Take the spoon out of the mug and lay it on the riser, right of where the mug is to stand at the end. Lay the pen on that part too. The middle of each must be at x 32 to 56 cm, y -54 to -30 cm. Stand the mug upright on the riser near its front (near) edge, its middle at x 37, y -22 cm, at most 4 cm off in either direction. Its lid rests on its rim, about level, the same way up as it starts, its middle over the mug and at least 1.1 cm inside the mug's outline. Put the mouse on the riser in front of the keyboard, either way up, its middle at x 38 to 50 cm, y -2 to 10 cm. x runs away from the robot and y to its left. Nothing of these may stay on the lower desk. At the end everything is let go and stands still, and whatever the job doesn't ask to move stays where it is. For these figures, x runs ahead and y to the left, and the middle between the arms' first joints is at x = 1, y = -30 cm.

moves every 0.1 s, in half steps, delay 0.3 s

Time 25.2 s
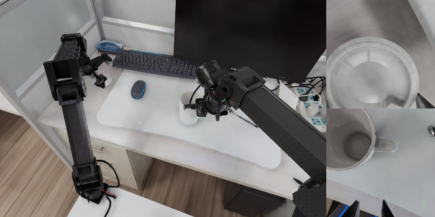C552 R537640356497590543600499508024 L424679430514598516571501430087

R619540446497598508500
R621542441494596507505
R620542439494596507505
R619542437494596507500
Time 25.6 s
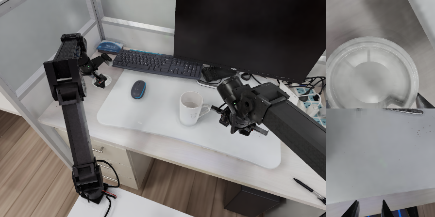C552 R561648344518592536582506444024 L424679430514598516571501430087

R618542438494596507500
R615542437492594507500
R612544435492594507500
R609544432491594510500
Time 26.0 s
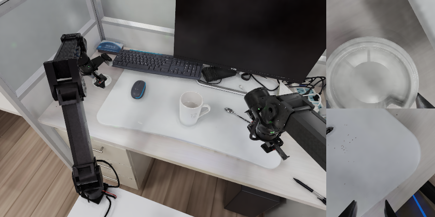C552 R581654334529593521543507410028 L424679430514598516571501430087

R609544432491592510500
R597542439491584510500
R584540446491576510500
R556528461494554507500
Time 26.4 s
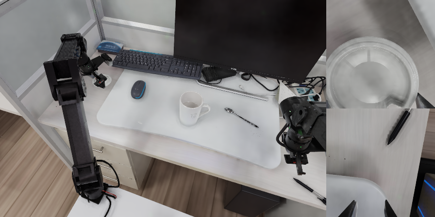C552 R606662322530595497476505403028 L424679430514598516571501430087

R534520472495534504500
R511510485497516503500
R501508491495508504500
R495508493494502502500
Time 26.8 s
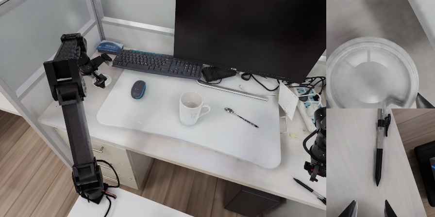C552 R620667314522596484438501421028 L424679430514598516571501430087

R495506491494502502500
R495506491494502502500
R496506491494502502500
R497506493
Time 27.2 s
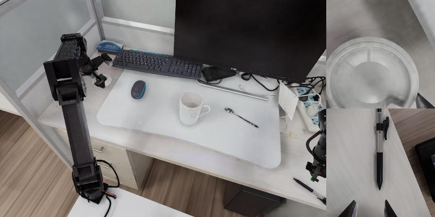C552 R621668313521596484435501424028 L424679430514598516571501430087

R498502494
R499502496
hold
hold
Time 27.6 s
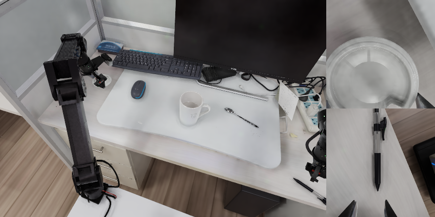C552 R621668313520596482434500425028 L424679430514598516571501430087

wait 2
R506522493 L517484487502502499490
R513544484 L534466476
R522564479 L561436459505502496490
R525574482 L582420447506502493490
R524566489 L595408436505500492490
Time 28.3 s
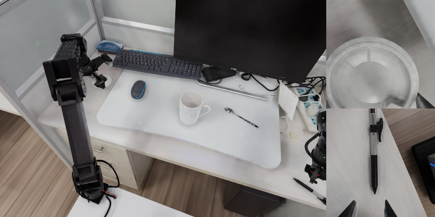C552 R621670312520596481434498425028 L425679428514598515571501430087

R521554494 L596406433505500492490
R516540498 L595408429503500492490
R513534499 L595410429502500493490
R510520503501496497490 L598418426502500493490
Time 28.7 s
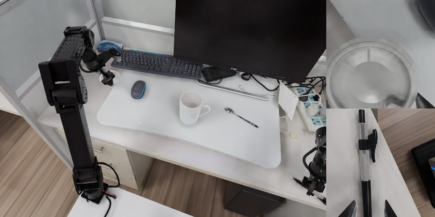C552 R624684306519596480433497426028 L441661417518596520569502427087

R508510503501498497490 L602424425502498493490
R504504500502498499476 L605440421504498494490
R502504499500498500480 L608454418502498495490
R502506499500498500491 L611474417504498494490
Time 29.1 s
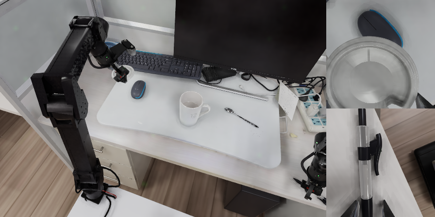C552 R626689306520596481433499425022 L460643404523595523567502425087

R502506499500500500491 L614490418504496494490
R500488500500500500491 L616498421506496493490
R498472501 L617500425508494493490
R497452503 L609500432508494493490
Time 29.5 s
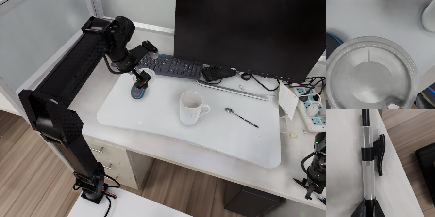C552 R626689306520596481434499425010 L482635386528593524564501423087

R497440508 L600500442508492493490
R495452504 L571500466509492495490
R496468501 L547500482507492497490
R498484501 L522502500506492500490
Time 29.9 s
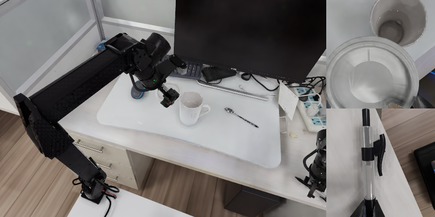C552 R626684307520596481434499425010 L504634369532591526562501422087

R501492502 L512502508504494500490
R501494502 L505502513504496500490
R501494504 L505502513
R501496504 L507502512
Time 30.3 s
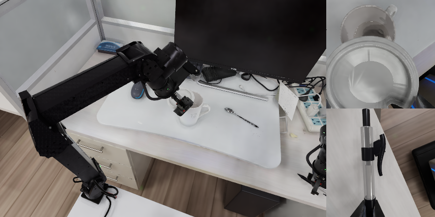C552 R625679307520596480434498425010 L511634363534590528563501422086

R501496504 L506502510
R501496504 L504500509
R501498504 L502500506
hold
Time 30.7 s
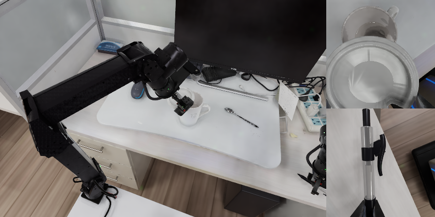C552 R625679307520596480434498425010 L511634364533590529563501423086

hold
hold
hold
R486478514500496500491 L516506513492498507490
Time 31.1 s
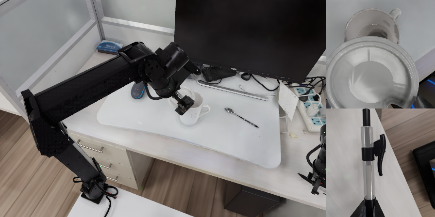C552 R625678307520596481434499425010 L512635365533590530564502423086

R471458526500492500491 L532514526487498516490
R438450552498486501491 L541530535480500525490
R412456566496484501491 L541536535477500528490
R396474581496480501491 L528538523481500522490
R394490581496480501491 L512540510485502517490
R393500584496480501491 L500530500493502509490
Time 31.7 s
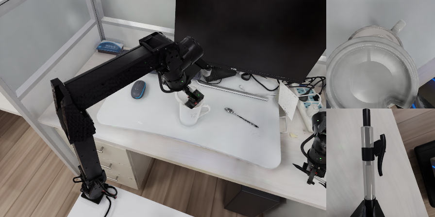C552 R618671316522596484440500420010 L519637372524594524565503424086

R392502587496480501491 L499526496
R397504582496482501491 L498516494
R400504581496482501491 L498502494
R430522553496488500491 L496500495
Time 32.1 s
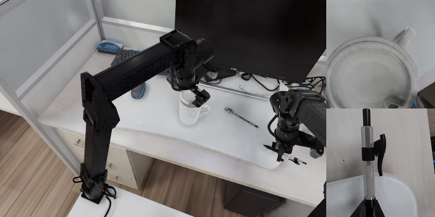C552 R597668333524596487454500411010 L522645375515597517565504424086

R461540526496492500491 L496500495
R488536507 L498500494
R497524503 L498500494
R501514497 L496500495
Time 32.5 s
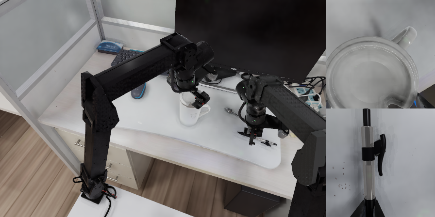C552 R581670347525596490464500407010 L523646375515597517565504424086

R501508497 L496500495
R501504497 L499500496
R501504497
R501504497
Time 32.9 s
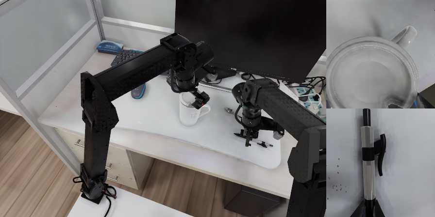C552 R580674348525596489464499407010 L522646375515597517565504424086

R501504497
R501504497
hold
hold
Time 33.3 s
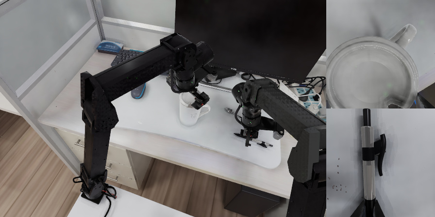C552 R580675348525596489464499407010 L522646374514598517564504424086

hold
R499500498500500500517 L498500501500500500514
R499498498500500500517 L497500499
R500478500500500500513 L479484484
R500456500 L463468471
R499428487 L450436459
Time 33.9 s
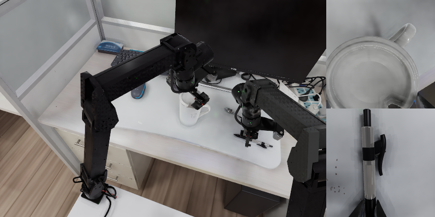C552 R580675348525596489464498407018 L522646374514598516564503424087

R501410474 L445418457
R502414465 L455430466
R500430461 L465452475
R499456470 L480484488496498506500
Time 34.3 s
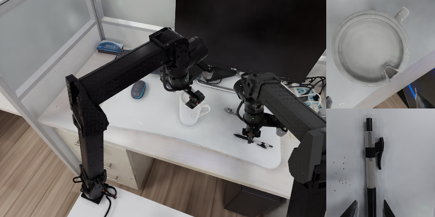C552 R580667347525596488464498407025 L516637369516597517564503423087

R499468481 L492498495
R499482492 L497506499
R499490496 L499508503
R499494498 L499508503
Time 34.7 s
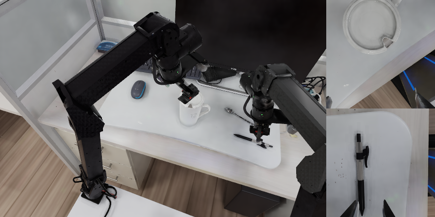C552 R581655341526596488465498406025 L511627365516597517563503423087

R498494501 L499508503
R498494501 L499506503
R498494501 L498504501
R500496500
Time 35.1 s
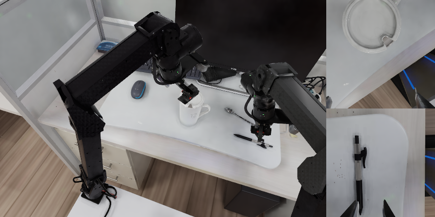C552 R581654341526596488465498406025 L511627365515597517564503423087

hold
hold
hold
hold
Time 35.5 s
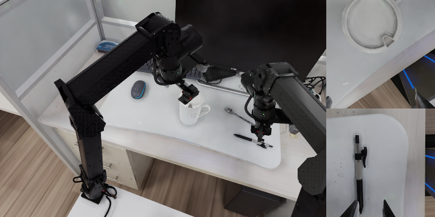C552 R581654341525596489465498406025 L511628365514598516564503423087

hold
hold
hold
hold
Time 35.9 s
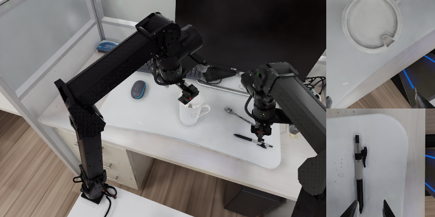C552 R581654341525596489465498406025 L511628365514598516564503423087

hold
hold
hold
hold
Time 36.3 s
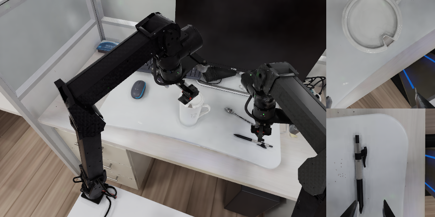C552 R581654341525596489465498406025 L511628365514598516564503423087

hold
hold
hold
hold
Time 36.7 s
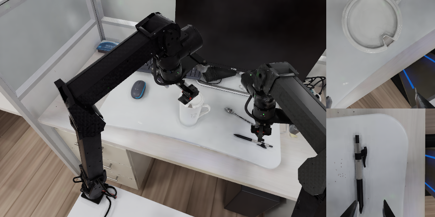C552 R581654341525596489465498407025 L510628365514598516564503423087

done
